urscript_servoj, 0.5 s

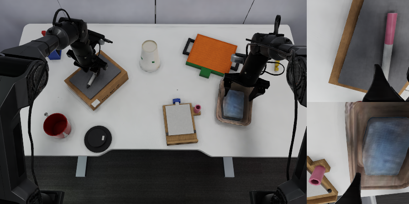R joints 1 135 -85 4 59 10, 363 -290 91, -27 6 -96, -21 -98 0, 80. L joints -8 135 -99 1 55 12, 448 233 107, -1 0 -100, -37 -93 0, 34. Camera 10 -2 857, 39 2 -92, 1 -100 -1
servoj([0.0156, 2.3531, -1.4832, 0.0745, 1.0318, 0.1693]) # right
rq_move(51) # right
servoj([-0.1356, 2.3610, -1.7226, 0.0228, 0.9674, 0.2117]) # left
rq_move(168) # left

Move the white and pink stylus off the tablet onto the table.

rq_move(50) # right
servoj([-0.1296, 2.4248, -1.7033, 0.0112, 0.8736, 0.2091]) # left
